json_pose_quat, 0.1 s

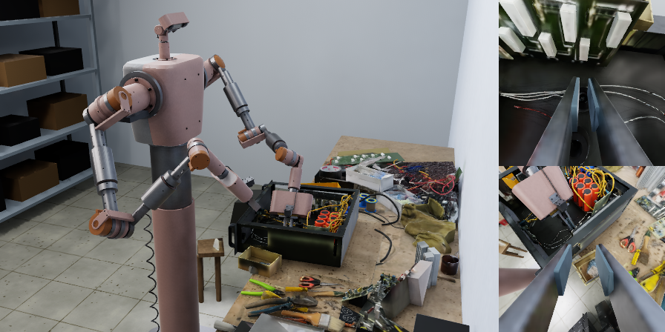R 453 -294 211, 44 47 -77, 73 -68 0, 27. L 524 -147 40, 6 -69 -72, -100 -9 0, 9. Camera 941 -1678 879, -32 88 -34, 94 34 0
{"right": {"position": [0.453, -0.294, 0.211], "rotation": [0.135, -0.861, -0.376, -0.314], "gripper": 0.027}, "left": {"position": [0.524, -0.147, 0.040], "rotation": [0.254, 0.684, -0.626, 0.276], "gripper": 0.009}}

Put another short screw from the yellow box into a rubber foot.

{"right": {"gripper": 0.026}, "left": {"position": [0.523, -0.143, 0.054], "rotation": [0.255, 0.685, -0.625, 0.274], "gripper": 0.008}}
